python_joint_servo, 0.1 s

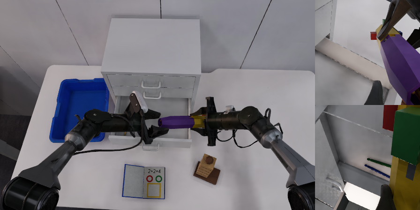R joints 15 93 -60 52 43 60, 343 -93 225, 28 67 -69, -92 -2 -39, 44. L joints -18 92 -58 -78 52 89, 312 30 287, 20 -86 -46, -88 -37 30, 69. Camera 1 7 1014, 46 4 -89, 2 -100 -4
right.servo_j([0.256, 1.615, -1.050, 0.912, 0.758, 1.043])
right.gripper.move(0.044)
left.servo_j([-0.306, 1.600, -1.004, -1.359, 0.899, 1.553])
left.gripper.move(0.069)

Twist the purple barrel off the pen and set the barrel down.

right.gripper.move(0.000)
left.servo_j([-0.399, 1.687, -1.032, -1.447, 0.797, 1.612])
left.gripper.move(0.070)
